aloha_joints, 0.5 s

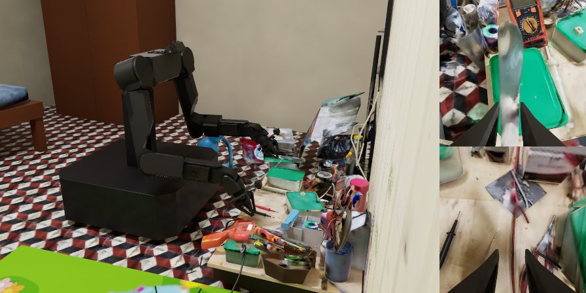R joints -20 17 34 -71 -27 -21 44, 619 -191 75, 59 2 -81, 7 -100 3, 31. L joints 8 -14 2 83 10 -15 -42, 607 276 145, 75 -10 -65, -18 -98 -6, 24. Torso joints 315. Base. Camera 1015 -1577 878, -34 88 -34, 93 36 0
[0.146, -0.240, 0.041, 1.445, 0.175, -0.255, -0.730, 0.24, -0.344, 0.292, 0.592, -1.234, -0.469, -0.361, 0.761, 0.31, 0.315, 0.000, 0.000, 0.000]

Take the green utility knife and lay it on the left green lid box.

[0.146, -0.212, 0.069, 1.319, 0.175, -0.212, -0.647, 0.00, -0.353, 0.274, 0.573, -1.198, -0.481, -0.386, 0.772, 0.31, 0.315, 0.000, 0.000, 0.001]
